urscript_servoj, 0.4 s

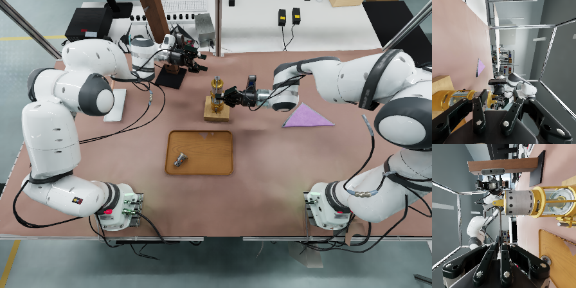R joints 35 18 1 -128 125 111 -61, 429 14 268, 7 100 -1, -3 -1 -100, 5. L joints -20 45 5 -82 -92 88 37, 601 73 299, -30 -95 0, 0 1 100, 68. Camera -53 17 935, 35 1 -94, -1 -100 -1
servoj([0.6086, 0.3171, 0.0163, -2.2412, 2.1877, 1.9363, -1.0655]) # right
rq_move(239) # right
servoj([-0.3445, 0.7802, 0.0905, -1.4391, -1.6014, 1.5282, 0.6491]) # left
rq_move(59) # left

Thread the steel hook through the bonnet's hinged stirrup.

servoj([0.5983, 0.3140, 0.0228, -2.2295, 2.1914, 1.9249, -1.0739]) # right
rq_move(255) # right
rq_move(58) # left
